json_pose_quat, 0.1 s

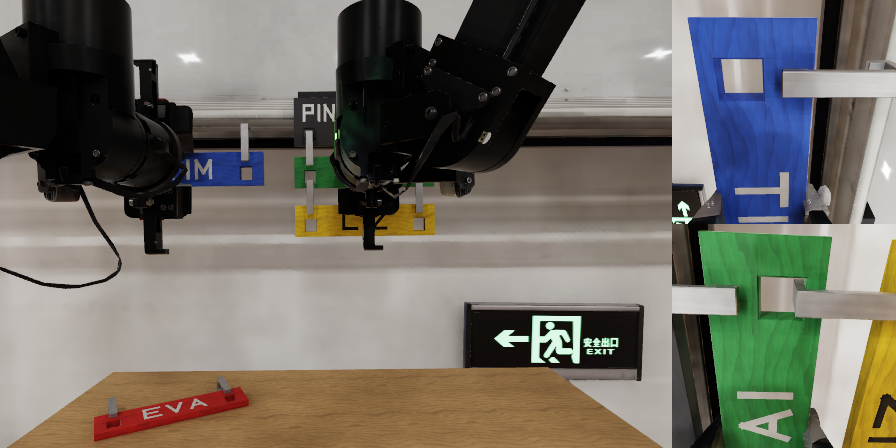R 452 -40 168, 100 -1 -2, -2 -1 -100, 36. L 415 152 166, 100 -1 -2, 2 0 100, 36. Camera -34 -12 114, 100 1 -2, 1 -100 -1
{"right": {"position": [0.452, -0.040, 0.168], "rotation": [0.489, -0.507, 0.504, -0.500], "gripper": 0.036}, "left": {"position": [0.415, 0.152, 0.166], "rotation": [0.498, 0.505, 0.504, 0.493], "gripper": 0.036}}

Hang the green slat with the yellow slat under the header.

{"right": {"position": [0.448, -0.039, 0.168], "rotation": [0.488, -0.505, 0.505, -0.501], "gripper": 0.022}, "left": {"gripper": 0.022}}
